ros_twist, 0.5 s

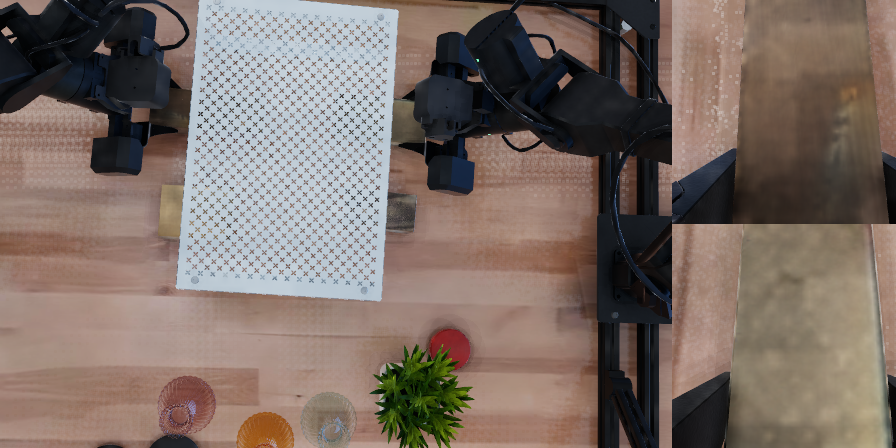R 186 -156 22, 3 62 -78, 100 -5 0, 55. L 187 142 29, -3 -61 -79, -100 5 0, 47. Camera -4 1 846, 7 -8 -99, 3 -100 8

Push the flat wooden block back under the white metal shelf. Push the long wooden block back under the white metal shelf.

right_twist: {linear: {x: 0.000, y: -0.001, z: 0.000}, angular: {x: 0.00, y: 0.00, z: 0.00}}
right_gripper: {position: 0.080}
left_twist: {linear: {x: 0.000, y: 0.002, z: -0.001}, angular: {x: 0.01, y: 0.00, z: -0.01}}
left_gripper: {position: 0.074}
